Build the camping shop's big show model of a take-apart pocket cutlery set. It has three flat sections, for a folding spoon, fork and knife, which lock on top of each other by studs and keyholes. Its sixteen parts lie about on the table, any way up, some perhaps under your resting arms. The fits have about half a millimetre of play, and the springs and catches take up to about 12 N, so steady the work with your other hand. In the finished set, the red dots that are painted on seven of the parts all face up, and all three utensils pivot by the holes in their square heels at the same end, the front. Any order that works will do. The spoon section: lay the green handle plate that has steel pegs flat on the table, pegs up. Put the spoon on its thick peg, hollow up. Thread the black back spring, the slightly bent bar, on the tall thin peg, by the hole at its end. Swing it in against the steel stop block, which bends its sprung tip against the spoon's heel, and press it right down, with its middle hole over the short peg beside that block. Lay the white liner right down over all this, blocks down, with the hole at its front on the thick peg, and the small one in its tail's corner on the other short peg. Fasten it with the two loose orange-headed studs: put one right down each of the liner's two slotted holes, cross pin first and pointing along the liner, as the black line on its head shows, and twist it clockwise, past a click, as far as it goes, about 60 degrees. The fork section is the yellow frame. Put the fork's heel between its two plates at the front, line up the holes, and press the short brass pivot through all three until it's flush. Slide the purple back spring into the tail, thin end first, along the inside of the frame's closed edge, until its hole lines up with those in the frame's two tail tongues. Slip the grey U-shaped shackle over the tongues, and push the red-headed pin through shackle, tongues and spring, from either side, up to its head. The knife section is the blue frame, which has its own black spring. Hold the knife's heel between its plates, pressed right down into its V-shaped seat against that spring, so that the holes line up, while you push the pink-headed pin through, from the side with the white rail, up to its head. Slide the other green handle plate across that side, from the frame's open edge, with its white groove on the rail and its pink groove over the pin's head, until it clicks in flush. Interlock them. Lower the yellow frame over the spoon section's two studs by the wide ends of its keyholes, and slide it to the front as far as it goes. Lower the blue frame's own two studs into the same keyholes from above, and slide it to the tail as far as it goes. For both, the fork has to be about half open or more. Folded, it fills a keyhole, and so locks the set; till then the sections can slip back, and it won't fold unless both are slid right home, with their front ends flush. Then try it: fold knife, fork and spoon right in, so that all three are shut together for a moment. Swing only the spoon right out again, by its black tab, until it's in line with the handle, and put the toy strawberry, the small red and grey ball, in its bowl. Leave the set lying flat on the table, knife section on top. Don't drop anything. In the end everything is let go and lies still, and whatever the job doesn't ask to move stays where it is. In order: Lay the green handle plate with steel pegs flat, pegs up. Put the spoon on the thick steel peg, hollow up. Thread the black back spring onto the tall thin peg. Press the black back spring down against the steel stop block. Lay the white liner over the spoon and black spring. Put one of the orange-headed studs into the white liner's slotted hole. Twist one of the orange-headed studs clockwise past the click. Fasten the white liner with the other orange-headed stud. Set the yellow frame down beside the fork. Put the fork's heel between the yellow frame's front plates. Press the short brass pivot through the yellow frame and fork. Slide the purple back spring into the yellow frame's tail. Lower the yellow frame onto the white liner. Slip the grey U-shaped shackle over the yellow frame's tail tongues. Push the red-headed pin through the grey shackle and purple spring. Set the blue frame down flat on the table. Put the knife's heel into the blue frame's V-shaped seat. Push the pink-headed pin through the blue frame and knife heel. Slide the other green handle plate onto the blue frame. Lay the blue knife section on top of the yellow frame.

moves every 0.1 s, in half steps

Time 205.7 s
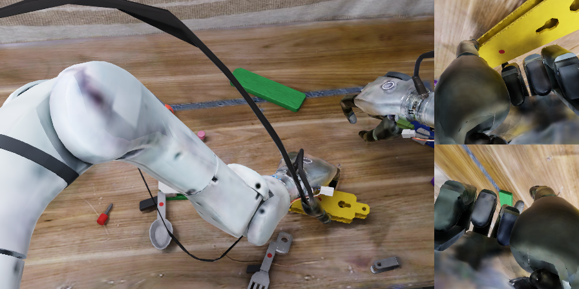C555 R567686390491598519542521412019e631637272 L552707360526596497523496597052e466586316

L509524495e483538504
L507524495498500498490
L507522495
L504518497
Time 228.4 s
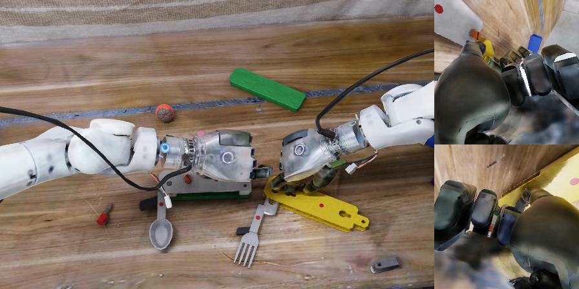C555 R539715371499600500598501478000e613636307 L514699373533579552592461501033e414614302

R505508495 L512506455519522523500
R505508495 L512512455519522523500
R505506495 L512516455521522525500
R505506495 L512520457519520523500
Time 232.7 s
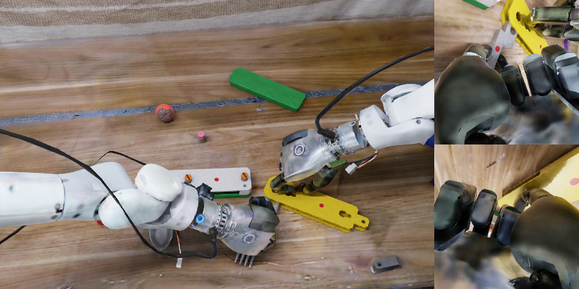C555 R539715370499600500598501478000e614632308 L519718354527568569593500464014e417614303

R504506497 L498504498
R504506497 L498504498
R504506497 L498504498
R504506497 L498504498
R504506497 L498504498
R504506497
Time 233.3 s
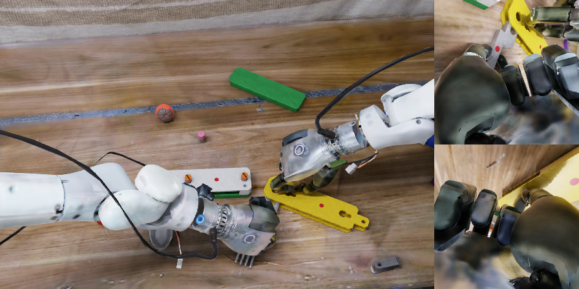C555 R539715370499600500598501478000e614632308 L519718354526567569593500464014e417614303

R504506497
R504506497
R504506497
R504506497
R504506497
R504506497
R504506497
R504506497 L500500502494502501490
R504506497 L499496506490506503490
R504506497 L496496514494512503490
R504506497 L495498520500516502490
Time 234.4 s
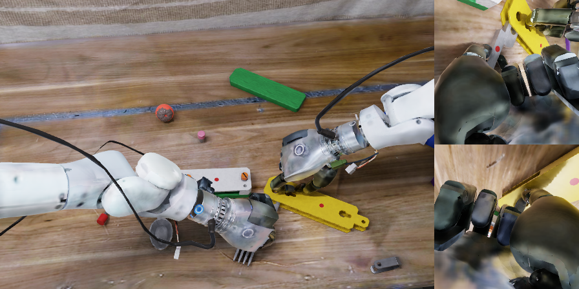C555 R539715370499600500598501478000e614632308 L519718355530571564591499459014e419613305

R504506497 L495498524502518502490
R504506497 L495498526502518502490
R504506497 L495498520502510502490
R504506497 L495498520502506500490
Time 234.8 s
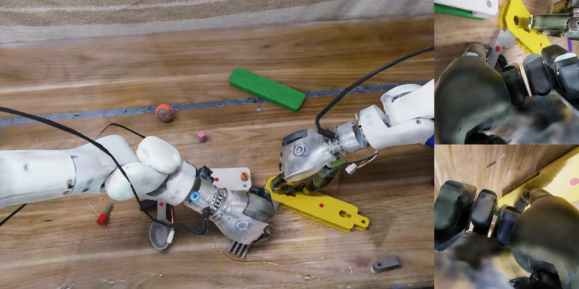C555 R539715370499600500598501478000e614632308 L519718358535571561587499451014e423613307

R504506497 L498498518500510500490
R504506497 L497498520502510500490
R504506497 L499500524502508500490
R504506497 L501498520500510500490
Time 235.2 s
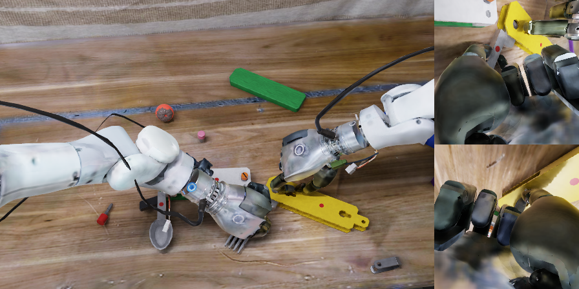C555 R539715370499600500598501478000e614632308 L518718361540571558583499445014e426613308

R504506497 L501498520502508500490
R504506497 L500498512
R504506497 L501498508
R503506496 L501498506
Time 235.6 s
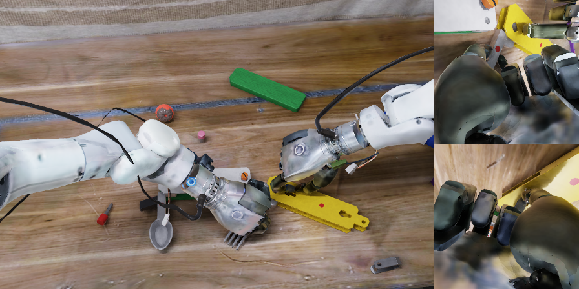C555 R539715371499600500598501478000e614632308 L518718362541571557582499443014e428613309

R503506496 L501498506
R503506496 L499498506
R503506496 L499498506
R503506496 L501498506
R503506496 L501498506
R503506496 L499498506
R503506496 L499498506
R503506496 L501498506
R503506496 L501498506
R503506496 L499498506
R503506496 L499498508
R503506496 L500498512
R503506496 L498498514
R503506494 L498498514
R503506494 L498498512
